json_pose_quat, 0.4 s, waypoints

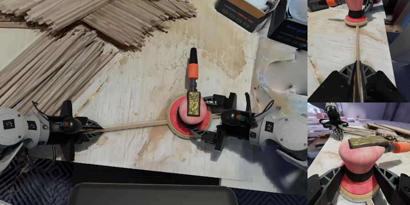R 252 -97 35, 25 85 -47, 96 -28 1, 64. L 207 141 11, 11 -70 -70, -99 -15 -1, 11. Camera 110 -3 815, 21 1 -98, 3 -100 0
{"right": {"position": [0.252, -0.097, 0.035], "rotation": [0.307, -0.685, -0.515, -0.415], "gripper": 0.064}, "left": {"position": [0.207, 0.141, 0.011], "rotation": [0.249, 0.699, -0.602, 0.294], "gripper": 0.011}}

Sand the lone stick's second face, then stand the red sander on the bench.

{"right": {"position": [0.244, -0.076, 0.033], "rotation": [0.309, -0.685, -0.516, -0.410], "gripper": 0.023}, "left": {"position": [0.207, 0.142, 0.010], "rotation": [0.247, 0.700, -0.602, 0.292], "gripper": 0.000}}
